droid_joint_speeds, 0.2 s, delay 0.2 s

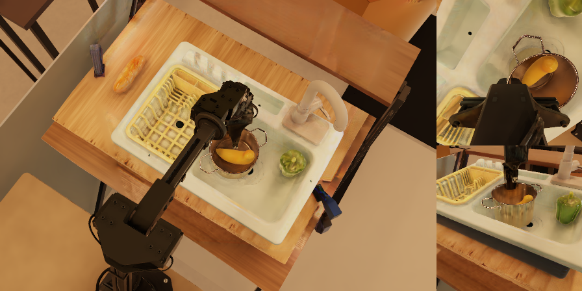R joints 4 18 -3 -1 73 54, 370 21 91, 1 -1 -100, -77 -64 0, 7. Camera 126 -110 854, 25 17 -95, 55 -83 0

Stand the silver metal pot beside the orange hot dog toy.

[0.11, -0.07, -0.72, 0.02, 0.79, 0.23, 1.00]
